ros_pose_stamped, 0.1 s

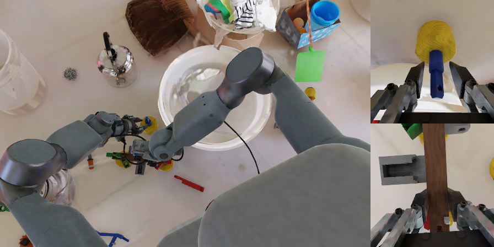R 356 111 107, 13 23 -96, 86 -51 0, 28. L 512 76 101, 14 -50 -85, 97 25 0, 38. Camera 110 68 1198, 28 -14 -95, -44 -90 0
right_pose: {position: {x: 0.3557, y: 0.1113, z: 0.1072}, orientation: {x: -0.862, y: -0.489, z: -0.115, w: 0.066}}
right_gripper: {position: 0.0280}
left_pose: {position: {x: 0.5123, y: 0.0758, z: 0.1006}, orientation: {x: 0.589, y: 0.762, z: -0.163, w: 0.215}}
left_gripper: {position: 0.0378}

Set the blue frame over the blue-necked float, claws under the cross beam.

right_pose: {position: {x: 0.3557, y: 0.1116, z: 0.1073}, orientation: {x: -0.862, y: -0.489, z: -0.116, w: 0.066}}
right_gripper: {position: 0.0000}
left_pose: {position: {x: 0.5100, y: 0.0814, z: 0.1117}, orientation: {x: 0.589, y: 0.762, z: -0.163, w: 0.215}}
left_gripper: {position: 0.0604}
